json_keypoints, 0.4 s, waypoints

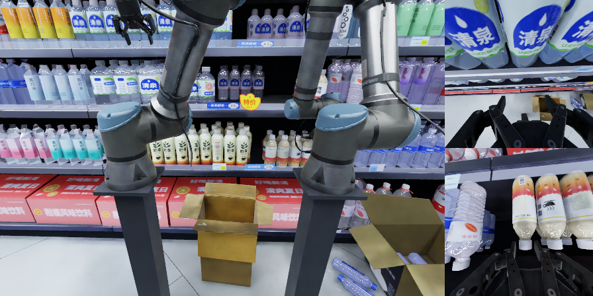R 469 -422 177, 92 -5 -40, 5 100 0, 46. L 371 358 604, 45 -2 -89, -2 -100 2, 88. Camera -575 -2 561, 92 3 -40, 3 -100 0
{"right": {"points": [358.7, -415.7, 224.5, 466.7, -454.8, 176.5, 470.3, -388.5, 176.6]}, "left": {"points": [317.4, 361.1, 711.4, 370.4, 304.5, 605.3, 372.3, 412.0, 603.3]}}

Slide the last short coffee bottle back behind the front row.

{"right": {"points": [341.7, -413.5, 239.1, 450.4, -450.6, 190.8, 452.7, -383.7, 190.9]}, "left": {"points": [317.3, 361.1, 711.5, 370.4, 304.5, 605.3, 372.3, 412.0, 603.4]}}
